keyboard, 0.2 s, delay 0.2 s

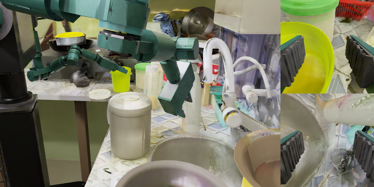R 158 338 784, 33 78 53, 46 -63 63, 56. L -95 361 1371, 83 46 32, 36 0 -93, 46. Camera 503, 0 35 94, 100 0 0

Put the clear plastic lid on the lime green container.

R> x1 L> a3 r11 s2 x1
